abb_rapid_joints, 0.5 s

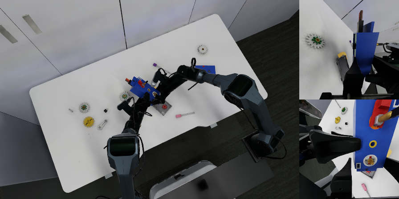R joints 23 136 -89 53 42 -58, 396 4 129, 1 60 -80, 67 -60 -44, 83. L joints -23 129 -47 21 -53 -66, 409 63 151, 66 -60 -44, -2 -60 80, 46. Camera 132 192 1229, 23 -13 -96, -43 -90 2
T_ROB_R: MoveAbsJ [23.1,135.9,-89.0,53.3,41.7,-57.8], vmax, fine, tool0;
T_ROB_R: g_MoveTo 83.1;
T_ROB_L: MoveAbsJ [-23.2,129.0,-47.2,21.3,-53.2,-65.5], vmax, fine, tool0;
T_ROB_L: g_MoveTo 45.9;

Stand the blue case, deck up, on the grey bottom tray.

T_ROB_R: MoveAbsJ [23.1,136.1,-89.6,53.0,41.7,-57.2], vmax, fine, tool0;
T_ROB_R: g_MoveTo 54.4;
T_ROB_L: MoveAbsJ [-23.0,129.0,-47.3,21.2,-53.1,-65.5], vmax, fine, tool0;
T_ROB_L: g_MoveTo 30.5;
